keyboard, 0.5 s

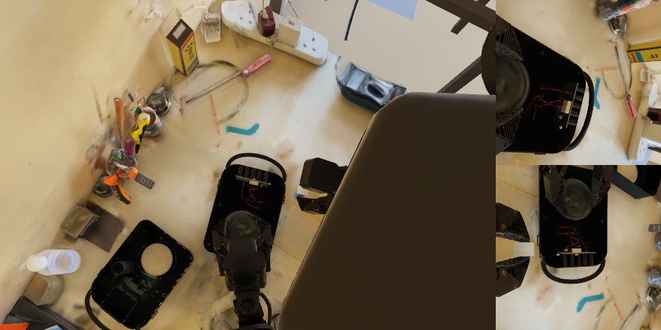R 111 871 114, -45 88 12, 24 -1 97, 19. L -16 948 66, -7 66 74, 100 0 10, 59. Camera 995, 0 98 19, 100 0 0

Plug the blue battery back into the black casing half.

R> a9 r3 q1 l1 x19 L> x1
